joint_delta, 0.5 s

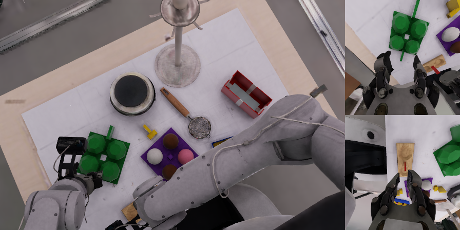R joints -38 -87 -10 -86 -48 -4 68, 186 122 83, -2 21 -98, 99 13 0, 19. L joints 76 -47 -52 -105 50 9 -62, 339 220 104, 26 -15 -95, -48 -88 1, 56. Camera 230 20 1024, 16 -8 -98, -46 -89 0

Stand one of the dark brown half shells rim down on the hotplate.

R521636495364496502502501 L500500500500500500500501
